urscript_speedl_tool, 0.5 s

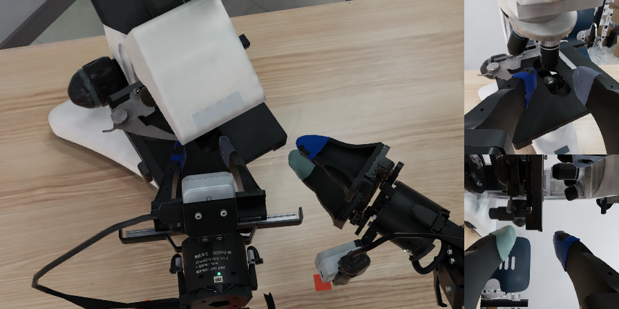R 71 651 278, -82 0 57, 0 -100 0, 39. L -29 601 264, -11 7 99, 99 1 11, 34. Camera 824, 0 92 39, 100 0 0

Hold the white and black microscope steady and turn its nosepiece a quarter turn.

speedl(in_tool([-0.001, 0.001, 0.052, 0.00, 0.01, 0.01]), a=5) # right
rq_move(255) # right
speedl(in_tool([-0.001, -0.006, 0.020, 0.01, -0.01, 0.00]), a=5) # left
rq_move(170) # left
